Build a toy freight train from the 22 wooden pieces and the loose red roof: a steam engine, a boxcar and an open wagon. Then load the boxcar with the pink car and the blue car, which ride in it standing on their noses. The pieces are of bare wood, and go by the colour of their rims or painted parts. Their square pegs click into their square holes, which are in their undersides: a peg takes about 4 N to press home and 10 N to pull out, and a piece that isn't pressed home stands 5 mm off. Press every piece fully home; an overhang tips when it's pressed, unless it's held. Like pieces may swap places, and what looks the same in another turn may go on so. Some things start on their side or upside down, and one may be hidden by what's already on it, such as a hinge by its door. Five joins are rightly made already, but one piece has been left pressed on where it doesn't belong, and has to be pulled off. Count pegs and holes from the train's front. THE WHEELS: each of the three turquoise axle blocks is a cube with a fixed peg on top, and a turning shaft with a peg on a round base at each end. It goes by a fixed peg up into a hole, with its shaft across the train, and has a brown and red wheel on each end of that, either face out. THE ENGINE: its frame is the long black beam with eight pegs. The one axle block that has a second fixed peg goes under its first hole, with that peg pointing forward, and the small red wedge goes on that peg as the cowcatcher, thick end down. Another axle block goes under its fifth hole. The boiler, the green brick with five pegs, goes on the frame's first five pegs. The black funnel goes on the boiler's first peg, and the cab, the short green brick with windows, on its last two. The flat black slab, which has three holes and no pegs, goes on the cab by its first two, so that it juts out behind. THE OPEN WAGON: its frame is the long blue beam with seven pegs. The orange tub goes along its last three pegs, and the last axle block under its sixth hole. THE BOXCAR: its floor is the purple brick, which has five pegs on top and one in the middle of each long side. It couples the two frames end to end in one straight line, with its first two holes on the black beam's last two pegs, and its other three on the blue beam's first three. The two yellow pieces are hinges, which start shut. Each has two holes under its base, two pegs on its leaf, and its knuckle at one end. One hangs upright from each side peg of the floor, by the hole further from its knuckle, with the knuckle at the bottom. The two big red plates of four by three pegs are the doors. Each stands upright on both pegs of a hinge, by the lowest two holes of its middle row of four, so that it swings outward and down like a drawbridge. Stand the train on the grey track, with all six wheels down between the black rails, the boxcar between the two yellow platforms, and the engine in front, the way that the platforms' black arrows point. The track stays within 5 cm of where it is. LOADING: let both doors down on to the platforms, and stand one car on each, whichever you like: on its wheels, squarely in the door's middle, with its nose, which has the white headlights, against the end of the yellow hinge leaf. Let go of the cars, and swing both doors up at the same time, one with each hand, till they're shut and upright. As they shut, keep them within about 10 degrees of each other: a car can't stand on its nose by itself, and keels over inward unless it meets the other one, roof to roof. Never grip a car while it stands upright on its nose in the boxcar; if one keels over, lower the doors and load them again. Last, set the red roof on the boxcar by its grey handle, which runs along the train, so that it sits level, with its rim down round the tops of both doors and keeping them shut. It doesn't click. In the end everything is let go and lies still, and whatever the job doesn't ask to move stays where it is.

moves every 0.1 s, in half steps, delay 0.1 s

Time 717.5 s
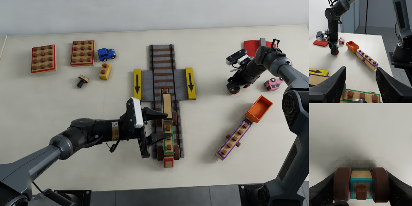C564 R581700370491599514585500552075 L509652308595525517518500402055

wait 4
R491458500500504500490
R483418498500506500490
R458416499500514500490
R436430498500522500490
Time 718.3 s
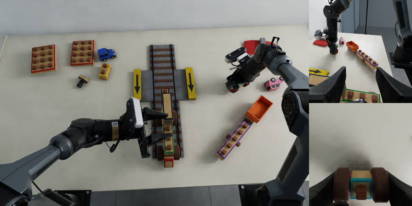C564 R576693369491599513587501549075 L509652308595525517518500402055

R425452497498526499490
R420464495498528499490
R421464491499530497490
R424466490501530498490
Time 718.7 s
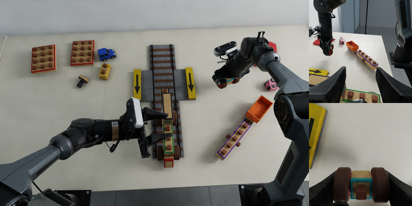C564 R561689369493599513593502536075 L509652308595525517518500402055

R424464486501530498490
R425464484503530499490
R425462484503530499490
R427464480504530500490
